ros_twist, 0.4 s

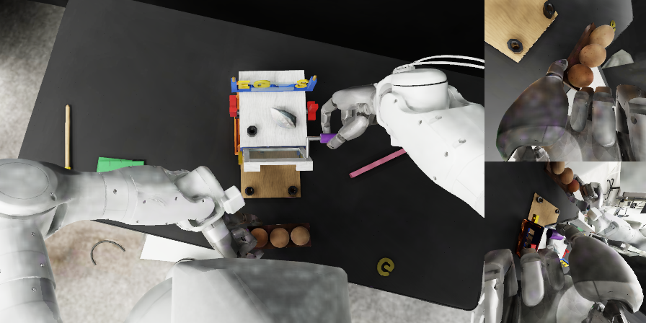R 449 -84 222, -59 15 -80, -81 -21 55, 16, tips -43 -82 195, -41 -106 195, -24 -78 96, -5 -82 91, 16 -87 80. L 224 0 70, 24 -82 -52, -96 -29 0, 52, tips -50 65 199, -49 128 200, -25 77 99, -5 79 94, 14 83 85. Camera 245 48 1012, 15 4 -99, 24 -97 0

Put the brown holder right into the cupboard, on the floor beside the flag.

right_twist: {linear: {x: 0.000, y: 0.000, z: 0.000}, angular: {x: 0.00, y: 0.00, z: 0.00}}
right_gripper: {position: 0.000}
right_thumb: {thumb_x: 0.000, thumb_y: 0.000, thumb_z: 0.000}
right_index: {index_x: 0.000, index_y: 0.000, index_z: 0.000}
right_middle: {middle_x: 0.000, middle_y: 0.000, middle_z: 0.000}
right_ring: {ring_x: 0.000, ring_y: 0.000, ring_z: 0.000}
right_little: {little_x: 0.000, little_y: 0.000, little_z: 0.000}
left_twist: {linear: {x: 0.024, y: 0.008, z: -0.001}, angular: {x: -0.01, y: -0.02, z: 0.33}}
left_gripper: {position: 0.030}
left_thumb: {thumb_x: 0.000, thumb_y: 0.000, thumb_z: 0.000}
left_index: {index_x: 0.000, index_y: 0.000, index_z: 0.000}
left_middle: {middle_x: 0.000, middle_y: 0.000, middle_z: 0.000}
left_ring: {ring_x: 0.000, ring_y: 0.000, ring_z: 0.000}
left_little: {little_x: 0.000, little_y: 0.000, little_z: 0.000}
